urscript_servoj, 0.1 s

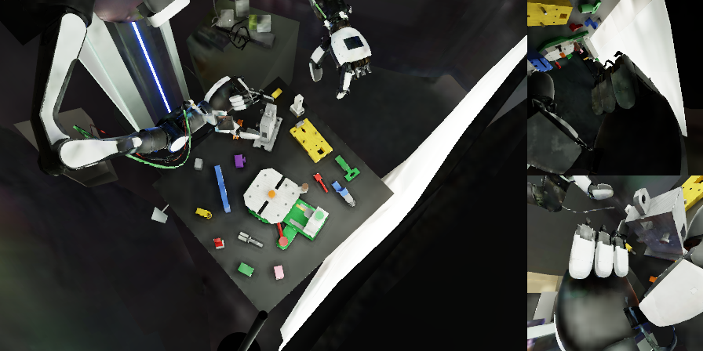R joints -46 -77 50 -36 38 -157, 348 63 124, 77 39 -50, 45 -89 0, 79, tips 32 128 71, 37 22 79, 22 74 5, 36 74 -9, 47 74 -25. L joints 72 -33 52 -17 -64 31, 416 241 146, 9 -88 -46, 98 -1 22, 62, tips 43 -115 77, 41 -27 81, 28 -73 16, 41 -70 3, 56 -67 -11. Camera 691 -271 1244, -19 19 -96, 70 71 0
servoj([-0.8110, -1.3438, 0.8742, -0.6359, 0.6714, -2.7380]) # right
rq_move(41) # right
set_thumb([0.032, 0.128, 0.071]) # right
set_index([0.037, 0.022, 0.079]) # right
set_middle([0.022, 0.074, 0.005]) # right
set_ring([0.036, 0.074, -0.009]) # right
set_little([0.047, 0.074, -0.025]) # right
servoj([1.2633, -0.5802, 0.9110, -0.2903, -1.1174, 0.5430]) # left
rq_move(88) # left
set_thumb([0.043, -0.115, 0.077]) # left
set_index([0.041, -0.027, 0.081]) # left
set_middle([0.028, -0.073, 0.016]) # left
set_ring([0.041, -0.070, 0.003]) # left
set_little([0.056, -0.067, -0.011]) # left

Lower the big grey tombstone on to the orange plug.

servoj([-0.8213, -1.3826, 0.9155, -0.6295, 0.6852, -2.7497]) # right
rq_move(26) # right
set_thumb([0.032, 0.127, 0.071]) # right
set_index([0.037, 0.023, 0.079]) # right
rq_move(96) # left
set_thumb([0.043, -0.116, 0.077]) # left
set_index([0.041, -0.026, 0.081]) # left
